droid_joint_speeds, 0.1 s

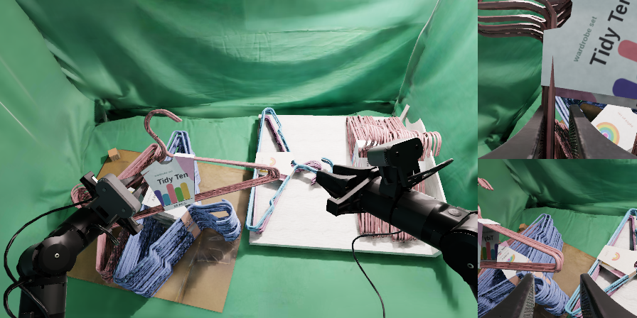R joints 25 66 -89 20 54 2, 266 -110 445, 66 61 -43, 49 -79 -37, 33. L joints 6 56 -65 -33 46 82, 298 266 364, 85 -33 -41, -53 -59 -61, 16. Camera 2 3 910, 54 8 -84, 3 -100 -8

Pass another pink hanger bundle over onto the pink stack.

[0.20, 0.21, 0.00, -0.77, -0.01, 0.61, 0.67, 0.35, 0.10, 0.05, 0.15, -0.05, -0.47, 1.00]
